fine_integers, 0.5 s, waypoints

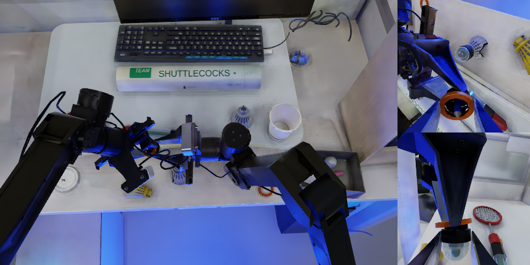R 345 91 141, 2 100 7, 100 -3 9, 32. L 337 110 165, 18 -55 -82, -28 77 -58, 39. Camera 14 5 909, 43 -2 -90, -5 -100 -1
34459,9102,14139,-11276,-12121,-13273,3240,33680,11027,16464,-5042,28718,-9192,3923

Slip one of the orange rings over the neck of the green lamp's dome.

34296,9193,14181,-11206,-12181,-13225,0,33953,10997,16028,-4865,29353,-9473,8
